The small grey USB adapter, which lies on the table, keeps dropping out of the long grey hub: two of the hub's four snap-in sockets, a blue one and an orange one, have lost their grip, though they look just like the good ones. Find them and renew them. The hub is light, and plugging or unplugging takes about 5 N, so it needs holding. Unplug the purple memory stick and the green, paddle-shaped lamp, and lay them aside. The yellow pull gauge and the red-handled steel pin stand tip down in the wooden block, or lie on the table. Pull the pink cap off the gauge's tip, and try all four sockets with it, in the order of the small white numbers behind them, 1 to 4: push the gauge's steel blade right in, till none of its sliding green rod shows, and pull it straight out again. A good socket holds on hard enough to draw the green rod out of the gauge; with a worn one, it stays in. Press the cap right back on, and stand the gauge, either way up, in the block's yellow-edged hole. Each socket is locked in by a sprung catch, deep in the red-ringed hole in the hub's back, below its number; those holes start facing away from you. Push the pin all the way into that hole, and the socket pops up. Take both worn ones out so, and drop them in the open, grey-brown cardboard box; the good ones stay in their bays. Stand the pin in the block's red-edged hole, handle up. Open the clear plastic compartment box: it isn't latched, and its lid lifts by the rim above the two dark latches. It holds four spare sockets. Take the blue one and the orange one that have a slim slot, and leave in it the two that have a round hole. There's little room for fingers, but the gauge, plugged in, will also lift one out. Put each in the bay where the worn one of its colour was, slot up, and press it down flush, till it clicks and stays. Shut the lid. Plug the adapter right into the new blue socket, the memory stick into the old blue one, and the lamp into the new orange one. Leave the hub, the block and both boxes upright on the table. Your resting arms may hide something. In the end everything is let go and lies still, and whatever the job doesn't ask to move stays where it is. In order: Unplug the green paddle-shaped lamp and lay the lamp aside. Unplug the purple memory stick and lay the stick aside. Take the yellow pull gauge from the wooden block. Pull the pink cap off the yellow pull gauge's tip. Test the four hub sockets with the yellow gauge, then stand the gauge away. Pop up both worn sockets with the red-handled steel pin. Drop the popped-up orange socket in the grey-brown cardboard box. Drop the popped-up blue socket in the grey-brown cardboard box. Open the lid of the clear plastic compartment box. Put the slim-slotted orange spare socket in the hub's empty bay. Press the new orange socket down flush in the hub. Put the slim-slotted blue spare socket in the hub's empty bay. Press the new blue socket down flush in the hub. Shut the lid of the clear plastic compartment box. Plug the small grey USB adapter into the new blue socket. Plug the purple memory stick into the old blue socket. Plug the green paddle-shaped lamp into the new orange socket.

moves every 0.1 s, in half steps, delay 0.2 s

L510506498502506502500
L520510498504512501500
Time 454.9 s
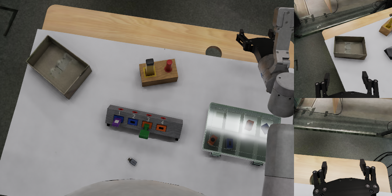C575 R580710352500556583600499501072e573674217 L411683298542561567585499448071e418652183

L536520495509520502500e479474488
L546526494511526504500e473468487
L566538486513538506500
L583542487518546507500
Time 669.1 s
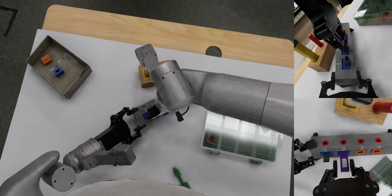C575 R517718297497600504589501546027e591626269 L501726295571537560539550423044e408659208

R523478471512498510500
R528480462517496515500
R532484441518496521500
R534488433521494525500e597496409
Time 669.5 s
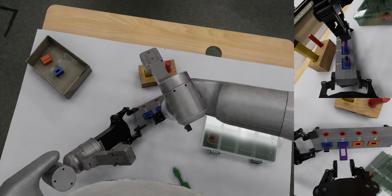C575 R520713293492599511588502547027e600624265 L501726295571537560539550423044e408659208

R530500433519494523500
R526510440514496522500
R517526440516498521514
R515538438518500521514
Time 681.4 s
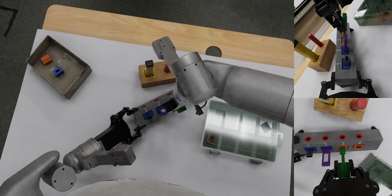C575 R527715300497600504589501546023e598622267 L501726295571537560539550423044e408659207

R500506500500502500510 L500500500500500500515
L505488505
L505488505
L503492506
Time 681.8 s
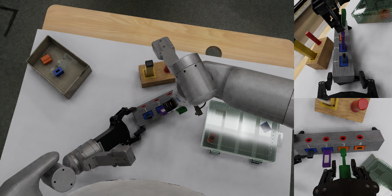C575 R527715300497600505589501545033e598622267 L501727294571538560539550422059e408658207

L501496504
hold
hold
hold
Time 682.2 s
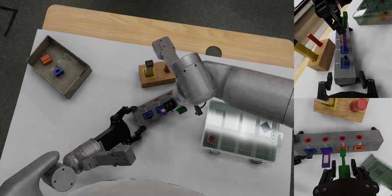C575 R527716301497600505589501545033e598622267 L501726294571537560539550423059e408658207

hold
R502492498 L499488494
R503486495 L497478486
R507472493 L496468476
R508462490 L493464471
R507464493504498501500 L496464478
R504474497 L498468488
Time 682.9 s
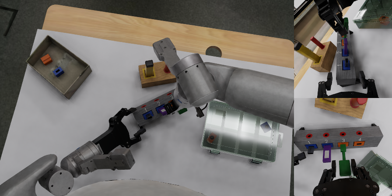C575 R527712298497600504589501545033e599621266 L501721292571537560539550423059e405656205

R504472501510500498500 L499472496
R504466501518500497500e512470498 L499476496
R506470501516500499500e512468498 L500486498
R511478504512498498500 L500496498
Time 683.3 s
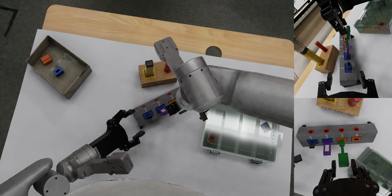C575 R528707297498600509589498546033e602617265 L500715290571537560539550423059e402652204

R513484504510500498500
R514488499510502498500
R524488498516502497500
R530486498520500496500e522476486
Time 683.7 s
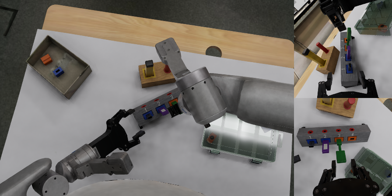C575 R530703297499598517589493545033e604613265 L500714290571537560539550423059e402651203

R524488498516500497500e517472491
R515486505512498498500
R507492505506498499500
R505496503
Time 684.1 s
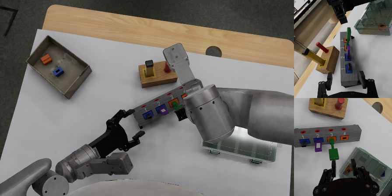C575 R534701297501596528589486544033e607610262 L500714289571537560539550423059e402651203

hold
hold
hold
hold
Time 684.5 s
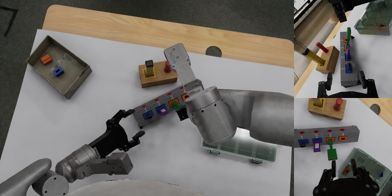C575 R534700298501596530589486544033e608610262 L500714289571537560539550423059e402651203

hold
hold
hold
hold
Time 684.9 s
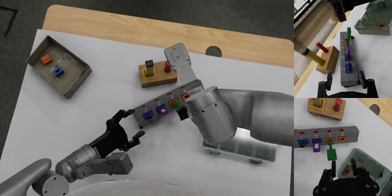C575 R535700298501595530589485544033e608610262 L500714289571537560539550423059e402651203

hold
hold
hold
hold
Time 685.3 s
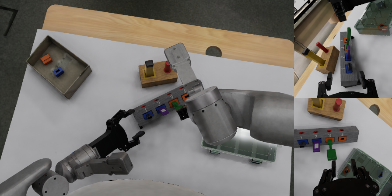C575 R535700298501595530589485544033e608610262 L500714289571537560539550423059e402651203

hold
hold
hold
hold
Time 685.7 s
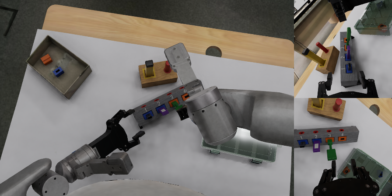C575 R535700298501595530589485544033e608610262 L500714289571537560539550423059e402651203

done
